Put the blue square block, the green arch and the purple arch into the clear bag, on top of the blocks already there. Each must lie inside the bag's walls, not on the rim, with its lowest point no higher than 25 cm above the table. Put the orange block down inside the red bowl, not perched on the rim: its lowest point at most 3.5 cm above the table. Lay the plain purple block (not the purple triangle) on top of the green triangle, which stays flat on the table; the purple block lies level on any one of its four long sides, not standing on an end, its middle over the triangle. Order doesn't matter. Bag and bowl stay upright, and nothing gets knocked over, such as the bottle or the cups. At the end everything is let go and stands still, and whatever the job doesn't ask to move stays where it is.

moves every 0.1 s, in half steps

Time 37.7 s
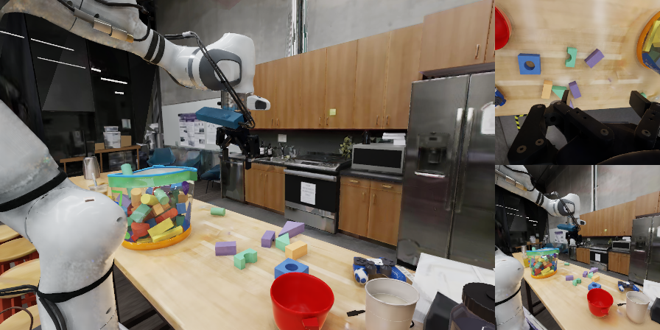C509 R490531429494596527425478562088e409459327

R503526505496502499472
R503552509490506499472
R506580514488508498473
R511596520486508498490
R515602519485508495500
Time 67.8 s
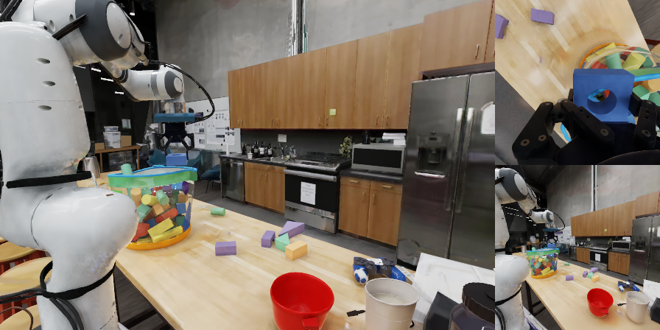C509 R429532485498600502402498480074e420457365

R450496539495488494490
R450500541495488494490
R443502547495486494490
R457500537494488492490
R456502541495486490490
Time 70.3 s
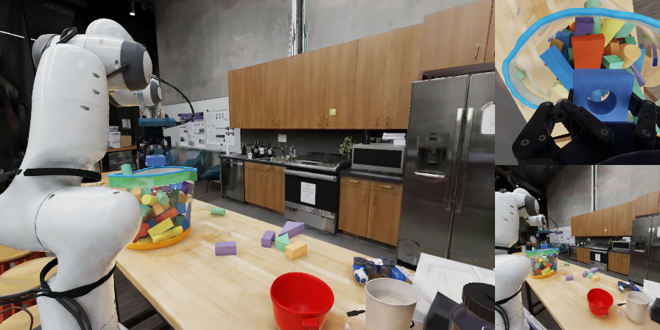C509 R401535506498600500411499454074e420464387

R504498501499504496490
hold
hold
hold
hold
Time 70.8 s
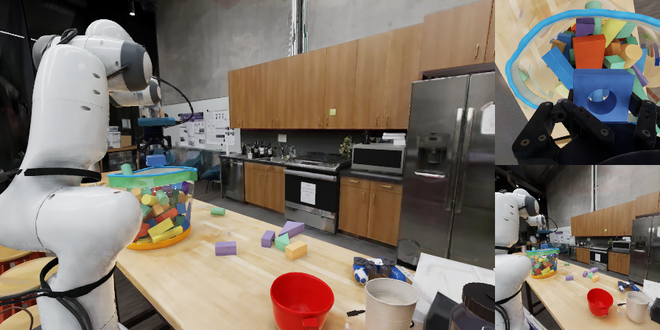C509 R402535506500600500410500455074e419465388

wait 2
R487526507
R477552514
R476556516
R478568516
R486568512
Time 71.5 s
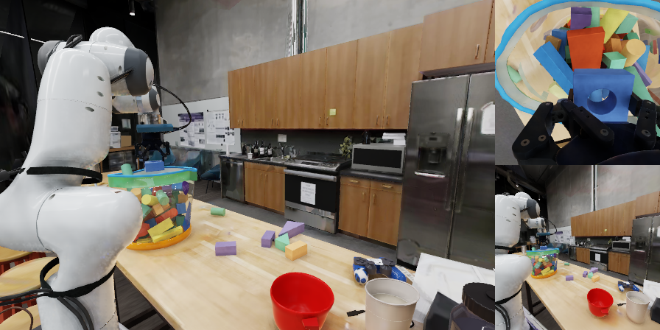C509 R398543508500600498410499456074e419466391

R491562508
R495554503
R498542499
R499534497
R501528496
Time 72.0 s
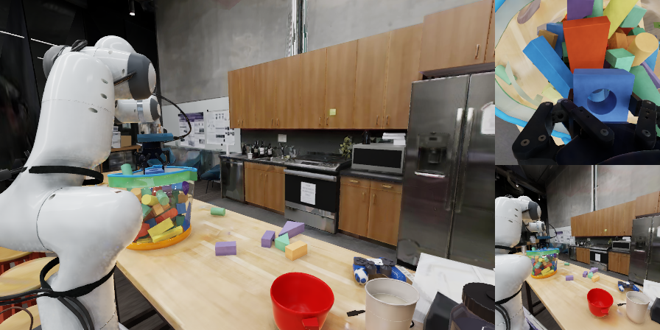C509 R397552509500600498410499455074e419468393

R501526496
R501526496
R501526496
R501526496
R503522497
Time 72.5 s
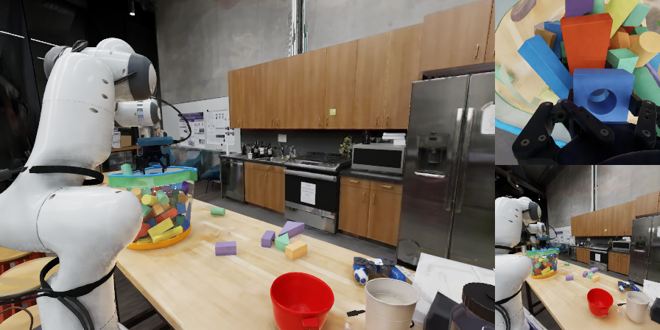C509 R397555509500600498410499455074e419468394

R503516497
R503512497
R503508497
R503506497
R503506497
R501506496
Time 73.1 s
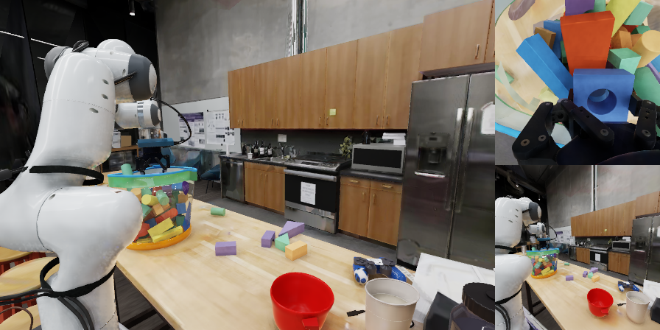C509 R397556509500600499411499455074e419468394

R502506494
R502502492
R505498491
R505494491
R505492491
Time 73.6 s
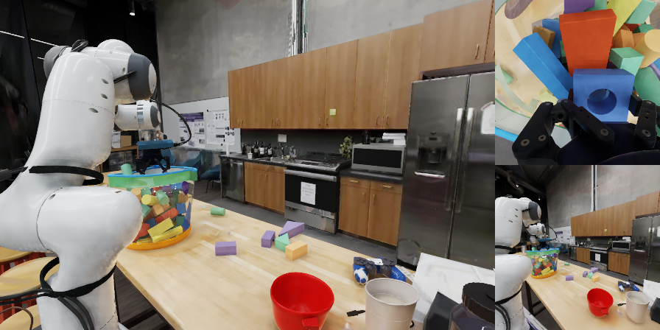C509 R397558509500600500411500455074e419468394

R504492495
R501496496
hold
hold
hold
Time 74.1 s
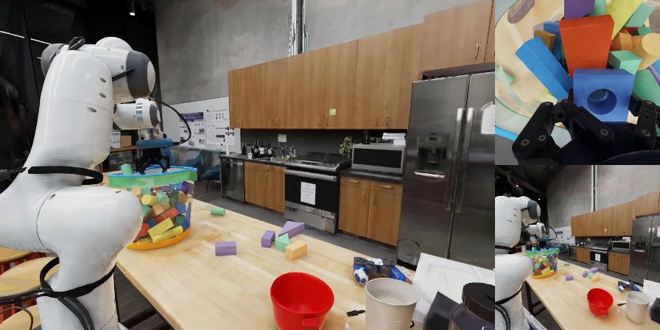C509 R398557508500600500410500456074e419467392

hold
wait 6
R497500503499498502514
R497498503499498502513
R499498502499498502513
R499498502500498500510
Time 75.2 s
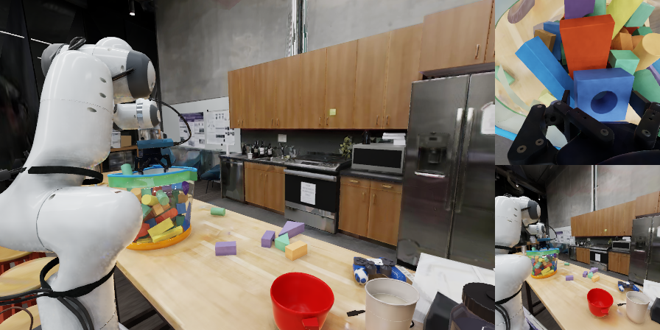C509 R398557508500600500410500456087e419467392

R499482502
R499464502
R516430497500500500500
R531400487
R557404472498508499465
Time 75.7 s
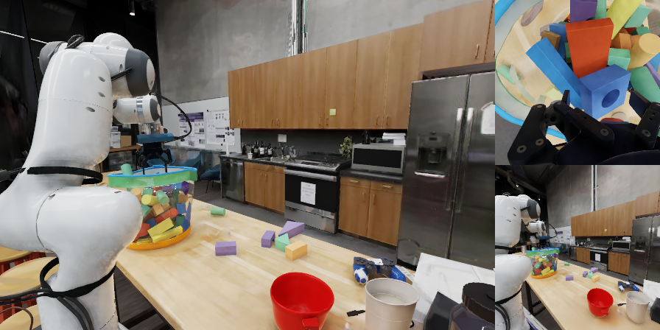C509 R400549509501600502410501457087e419466390

R573418462499514502465
R579440455499518502465
R559464458497514503482
R557476453496516505500
R558478449498518508500
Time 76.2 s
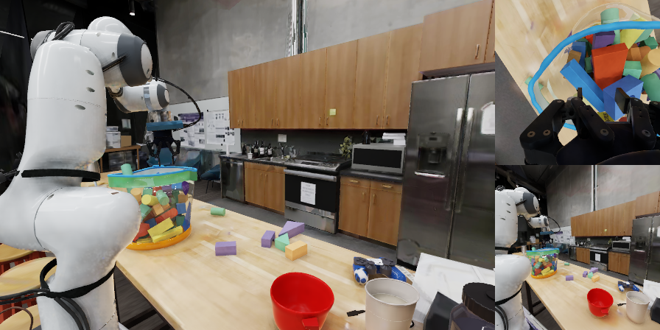C509 R415539505504600503406504466052e421463383

R567476445498522508500
R553476450498518508500
R556476448500520506500
R556478446500520506500
R565480445500522506500
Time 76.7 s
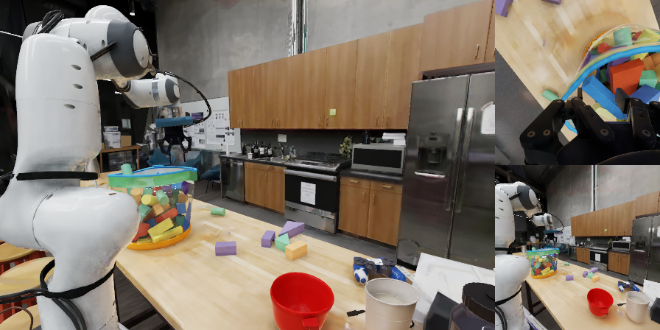C509 R429536498504600503403505477052e422460377

R550484453500518506500
R553488451502520507500
R557494453501522509500
R565496451504524508500
R552496460504520508500
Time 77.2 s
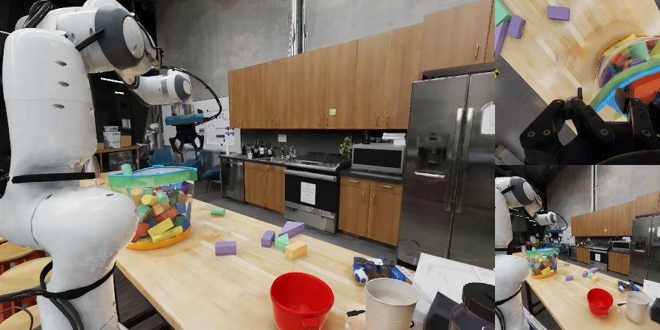C509 R443534491505600503401506490052e423458371

R552502460504520508500
R553508458504520508500
R562512456506522508500
R549510463506518508500
R551516464506520508500
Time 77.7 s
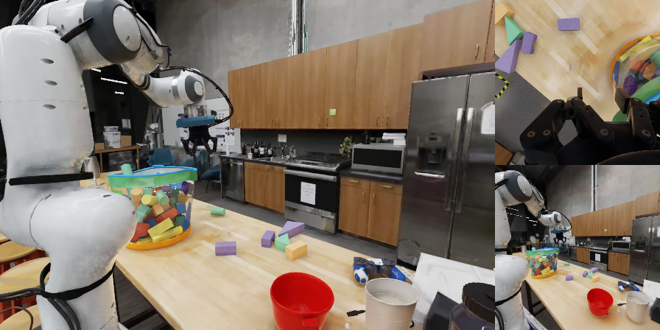C509 R457537485506600503400506501052e424457367

R551520464506522508500
R559526460506524506500
R544520466506518506500
R546526466506520506500
R547530464506520506500
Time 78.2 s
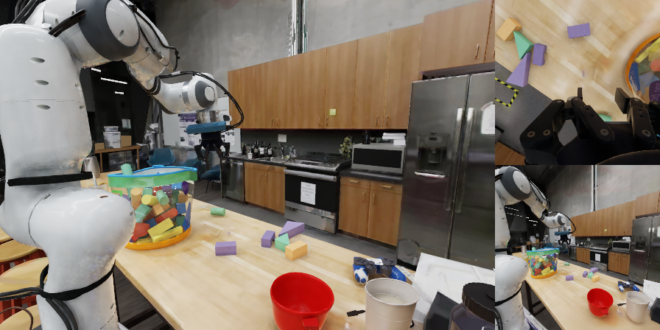C509 R469542480507600504401506514052e425457365

R556536463506524506500
R544528467505520506500
R546530468505520506500
R549532469506520506500
R558538468507522504500
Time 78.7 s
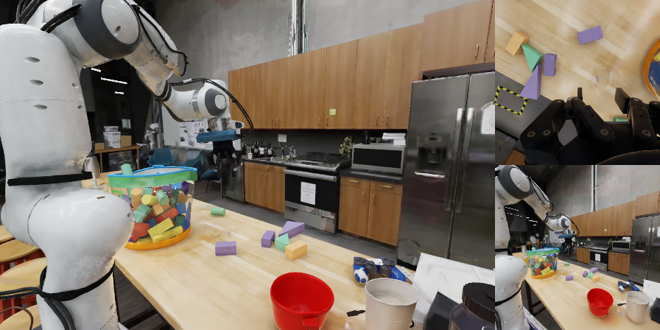C509 R481549474507600505404506526052e427457364

R546532474506520506500
R548536475505520506500
R551540476505522506500
R562546477505524504500
R552540482505520504500
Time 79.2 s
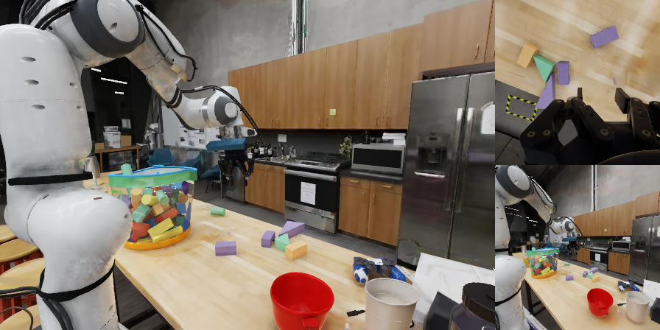C509 R492556467508599506408505538052e429457364

R555544484505520506500
R560546483505520506500
R567550481505524504500
R555544486505520504500
R557546484505520506500
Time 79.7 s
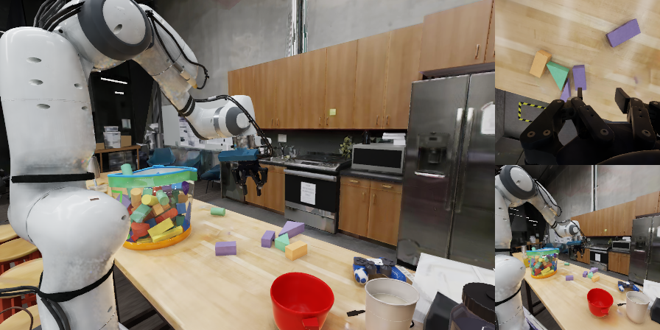C509 R504564462509599507413505548052e432458367

R560546483505522506500
R569550482505524504500
R557542486505520504500
R557546486505520504500
R559548485505522506500
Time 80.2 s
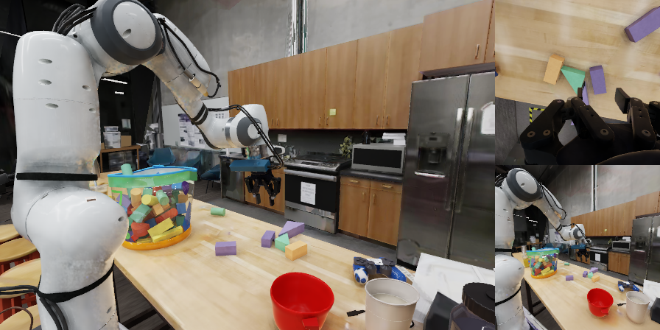C509 R515572457511599507419505558052e437460370

R569552482507526504500
R559542487505522504500
R562546488505522504500
R566546489505522504500
R575550488505524504500
